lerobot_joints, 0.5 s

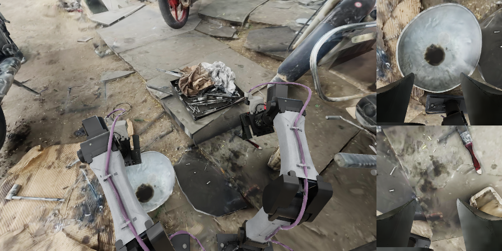R joints -12 98 103 -70 -15 -25, 364 -212 196, 46 16 -88, 28 -96 -3, 66. L joints 32 76 82 -69 15 19, 248 277 194, 51 0 -86, 15 -98 9, 75. Camera -53 64 763, 64 -2 -77, -2 -100 1
{"right_j1.pos": -12.4, "right_j2.pos": 97.6, "right_j3.pos": 102.7, "right_j4.pos": -70.0, "right_j5.pos": -14.5, "right_j6.pos": -25.1, "right_grip.pos": 76, "left_j1.pos": 32.4, "left_j2.pos": 76.3, "left_j3.pos": 81.6, "left_j4.pos": -69.0, "left_j5.pos": 15.4, "left_j6.pos": 18.7, "left_grip.pos": 86}

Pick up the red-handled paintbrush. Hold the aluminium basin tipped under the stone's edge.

{"right_j1.pos": -13.8, "right_j2.pos": 109.0, "right_j3.pos": 106.5, "right_j4.pos": -63.9, "right_j5.pos": -21.9, "right_j6.pos": -37.6, "right_grip.pos": 63, "left_j1.pos": 45.4, "left_j2.pos": 74.6, "left_j3.pos": 70.6, "left_j4.pos": -59.7, "left_j5.pos": 26.2, "left_j6.pos": 25.9, "left_grip.pos": 78}
